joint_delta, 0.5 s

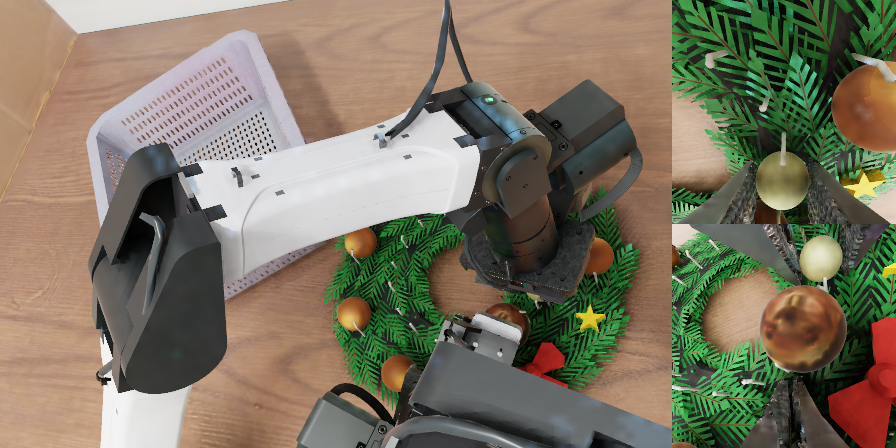R joints 73 101 34 -2 47 84, 207 -16 30, 78 -1 -63, -23 -93 -28, 0. L joints -47 130 101 -62 0 -35, 288 -66 39, -2 2 -100, -23 -97 -2, 27. Camera -2 -201 699, 43 44 -79, 21 -90 -39

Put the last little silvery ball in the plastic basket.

R499510495495467499500 L500484583407501501494
